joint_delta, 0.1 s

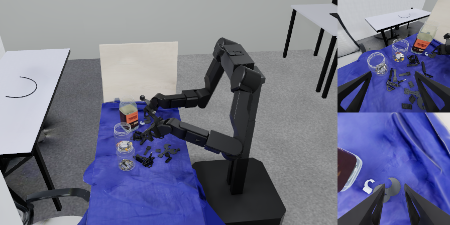R joints -22 -2 13 -74 3 -47 68, 507 -199 36, 42 -27 -86, -55 -83 -1, 43. L joints 27 -45 -27 97 53 -10 -42, 513 238 233, 71 -49 -50, -56 -83 0, 99. Camera 528 1575 1260, -8 -82 -56, -100 10 0

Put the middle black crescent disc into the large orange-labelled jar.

R504501500504494500490499 L500500500500500500500501
